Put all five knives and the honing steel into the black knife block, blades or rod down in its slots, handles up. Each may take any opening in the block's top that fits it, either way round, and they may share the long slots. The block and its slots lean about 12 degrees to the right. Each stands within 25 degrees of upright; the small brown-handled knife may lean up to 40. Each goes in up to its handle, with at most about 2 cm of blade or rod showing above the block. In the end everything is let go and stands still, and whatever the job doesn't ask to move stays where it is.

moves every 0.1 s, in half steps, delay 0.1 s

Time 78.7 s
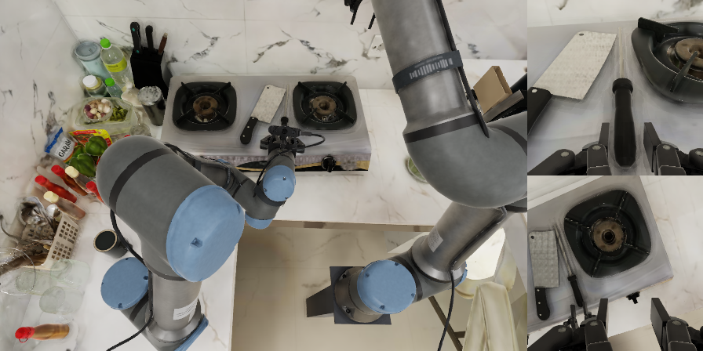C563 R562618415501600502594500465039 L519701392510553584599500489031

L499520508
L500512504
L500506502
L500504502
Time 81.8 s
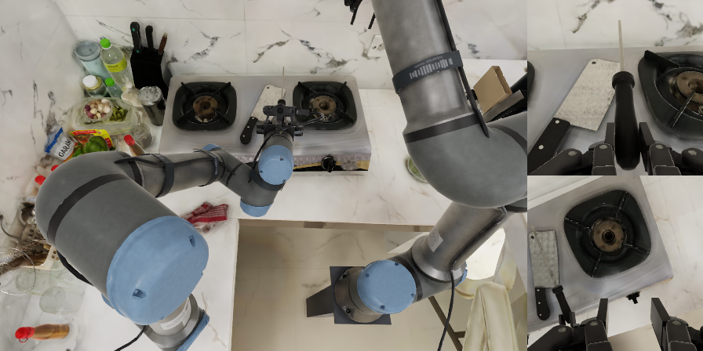C563 R562618415501600502594500465039 L514678393507555583600491497023

L416376525486448443490
L408384528488444439490
L399396533489438435490
L395404535489436437490
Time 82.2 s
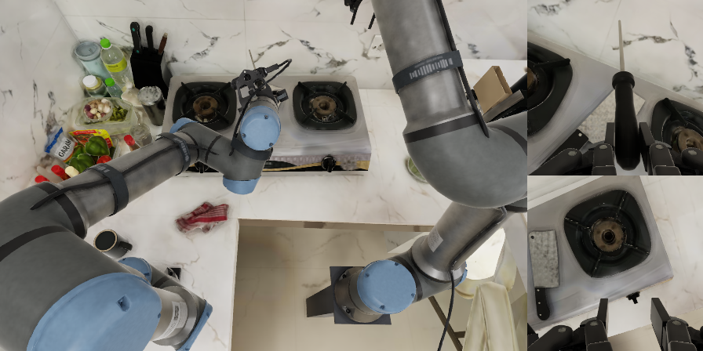C563 R562618415501600502594500465039 L498657398500560580585458532023

L394414541491434435490
L392422544491434437490
L392432546493432436490
L392436548493430438490
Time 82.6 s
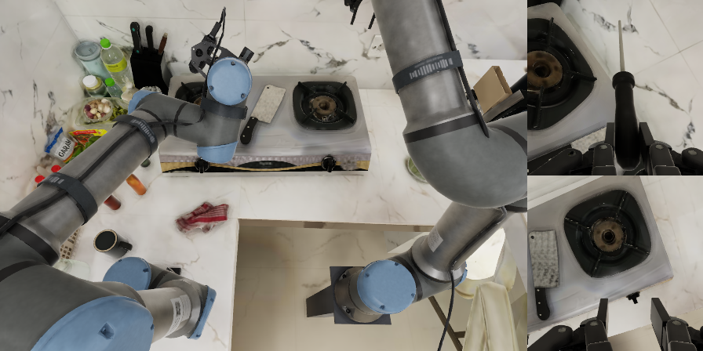C563 R562618415501600502594500465039 L478643406493567574542435563023

L393444552497428438490
L391448554497430438490
L391456558500428440490
L392458562500428442490
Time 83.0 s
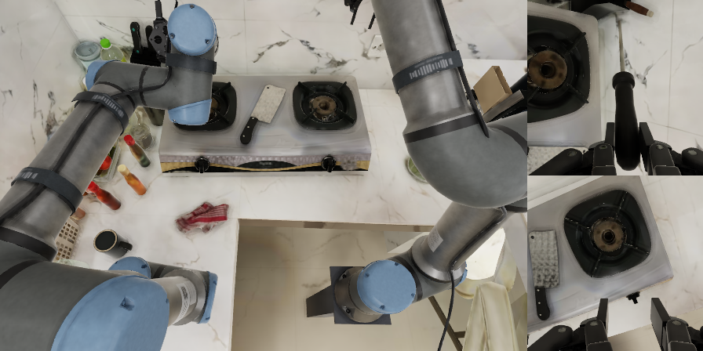C563 R562618415501600502594500465039 L459634415488572568485431570023

L393466568500426442490
L391470572502426441490
L392478582502426443490
L391480588502424445490
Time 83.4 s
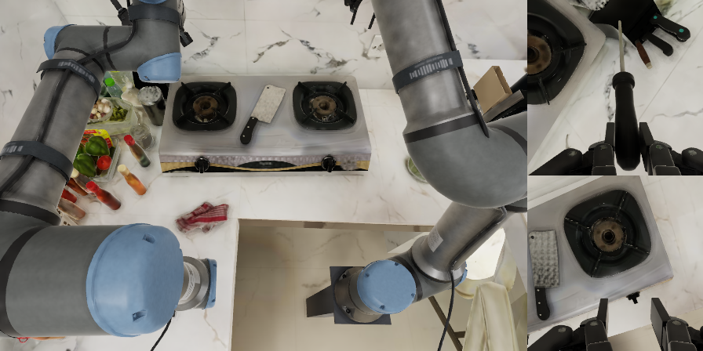C563 R562618415501600502594500465039 L439628427484577562432446550023

L394488600502428447490
L397494607505428449490
L410506618504442459490
L419512625503450468490
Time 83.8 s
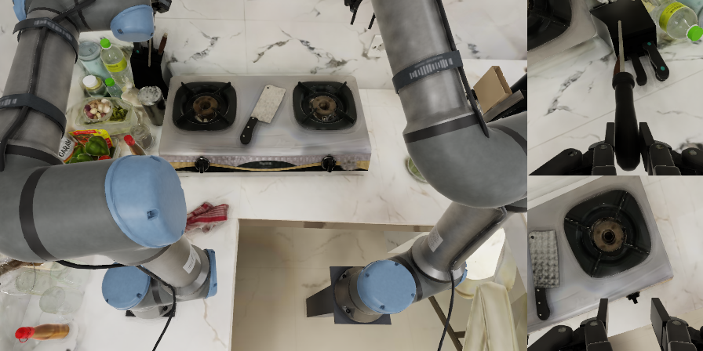C563 R562618415501600502594500465039 L419627449482581556404473509023

L442520615500474484490
L458522601501488494490
L479520571
L485514552
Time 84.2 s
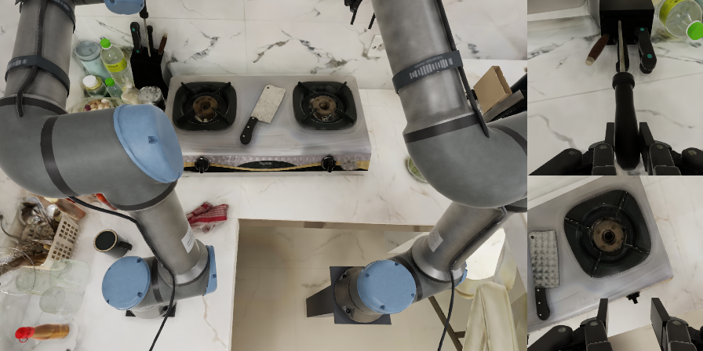C563 R562618415501600502594500465039 L413630465482582555402478501023

L495506525
L497502512
hold
hold
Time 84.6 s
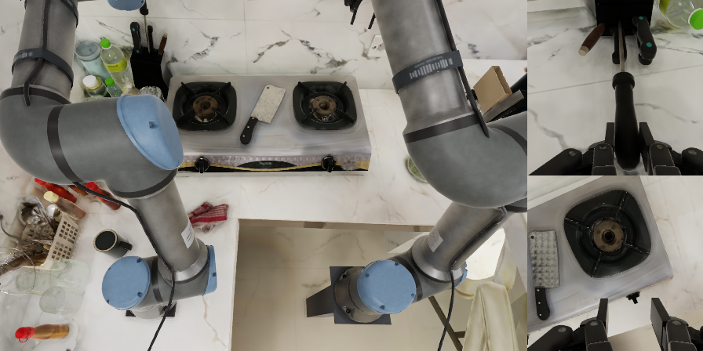C563 R562618415501600502594500465039 L412631468482581555403478501023

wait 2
L498506502498500498490
L496512500
L494518501
L494520501
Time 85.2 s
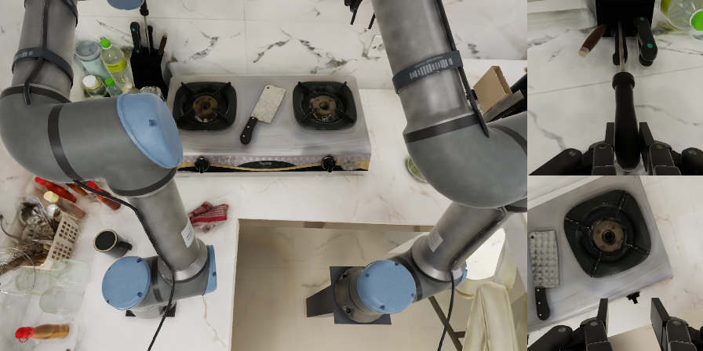C563 R562618415501600502594500465039 L411632468482582554402479501023

L496518500
L496518500
L498512500
L498506500
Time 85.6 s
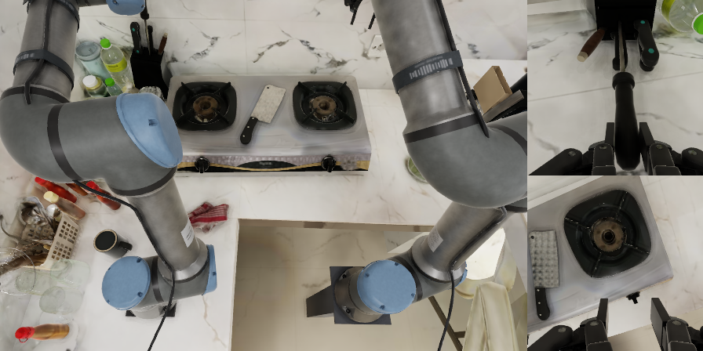C563 R562618415501600502594500465039 L411635468482582554402479501023

hold
hold
L498516498
L494528499
L490550499
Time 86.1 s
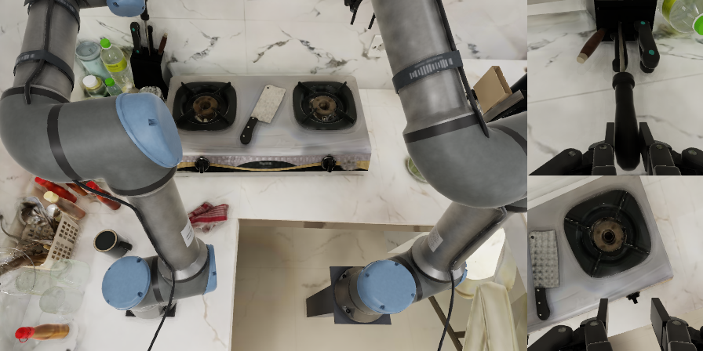C563 R562618415501600502594500465039 L410639468482582554402479501023

L486558501
L484574500
L484578500
L484582500
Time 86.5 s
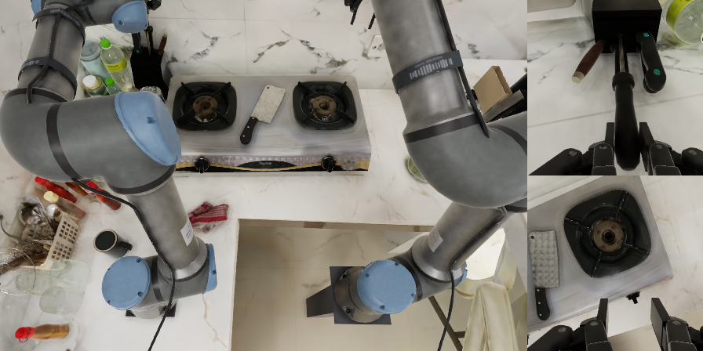C563 R562618415501600502594500465039 L408649468482582554402479501023

L484582502
L482580502
L482580500
L486566499
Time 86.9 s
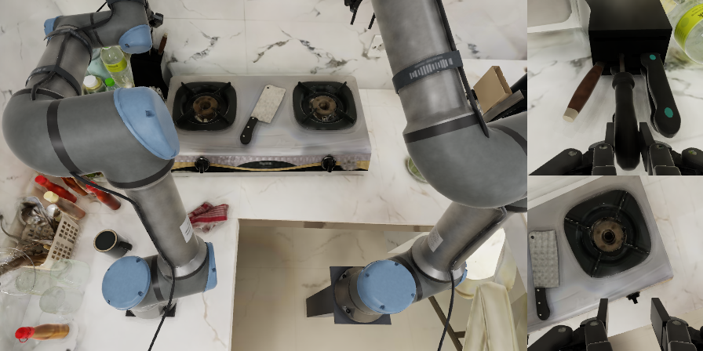C563 R562618415501600502594500465039 L405664468482582554402479501023

L490554499
L494530501
L496518500
L498504500
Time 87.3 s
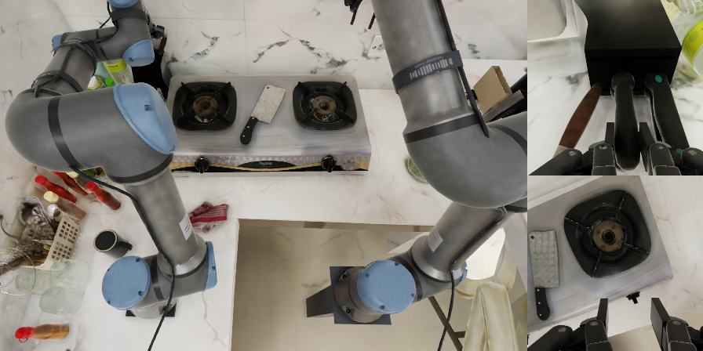C563 R562618415501600502594500465039 L403671468482582554402479501023

hold
hold
hold
L500502500500500498514
L500502500500500498507
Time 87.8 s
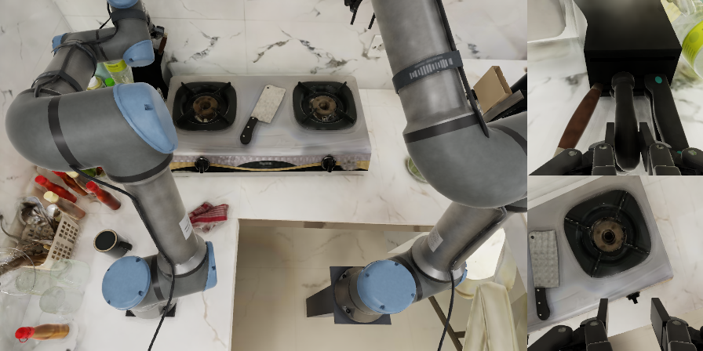C563 R562618415501600502594500465039 L403671468483582554402479501023

L500502500500500498507
hold
L504488496
L505476491
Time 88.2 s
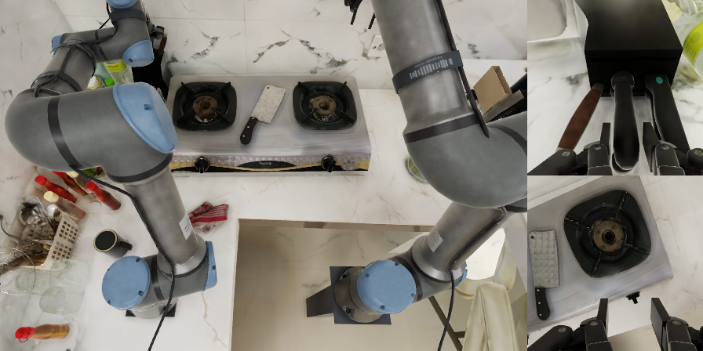C563 R562618415501600502594500465039 L403671468483582554402479501030

L512456477
L517442466
L537430432501516510500
L554424406500532518500
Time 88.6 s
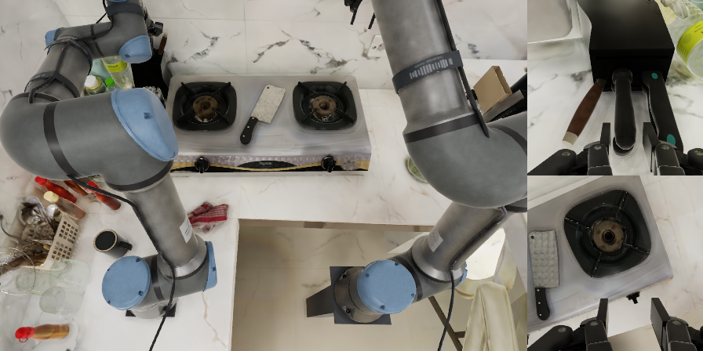C563 R562618415501600502594500465039 L407661460483582555403477506030

L573434390502558534500
L577448393502570542500
L580472401503580550516
L579478407505580550516
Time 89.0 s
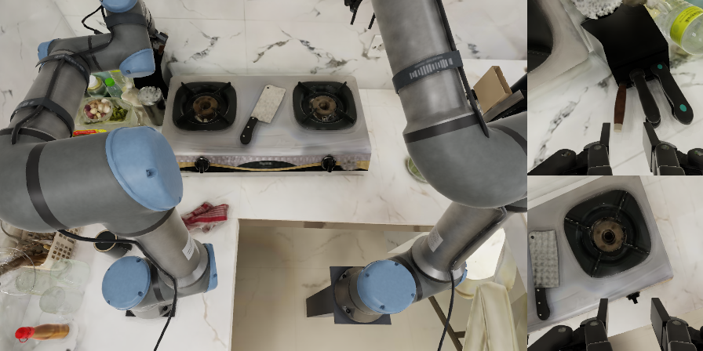C563 R562618415501600502594500465039 L419653443487578561419456539030

L580492415505578552515
L580496417508578553500
L582506423508576555500
L583508425510576555500
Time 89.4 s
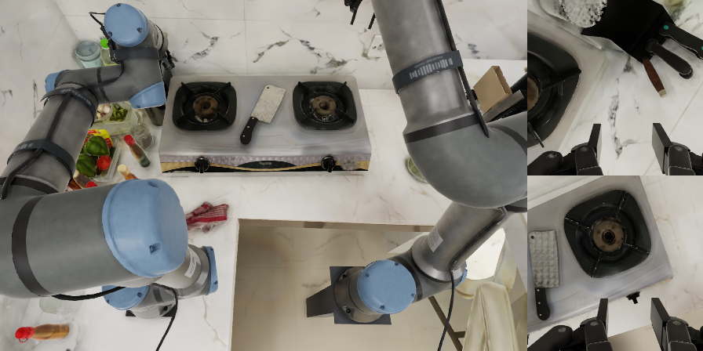C563 R562618415501600502594500465039 L433653428494572569465434566046

L583516431512574557500
L581520433514572557500
L584526439514572559500
L584530441516570561500
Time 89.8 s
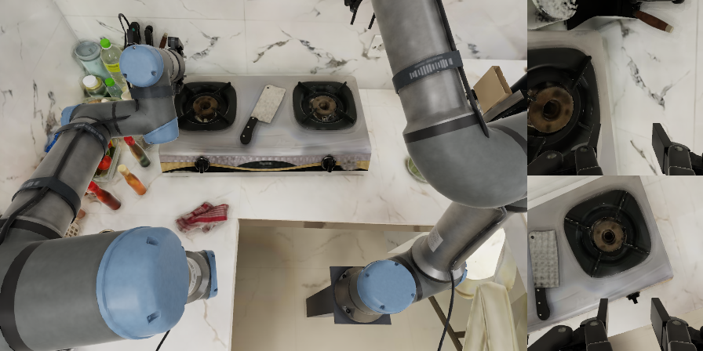C563 R562618415501600502594500465039 L447657416502566575521426564046

L587534445519570562500
L585540447521568562500
L588544455521566562500
L588550457523566564500
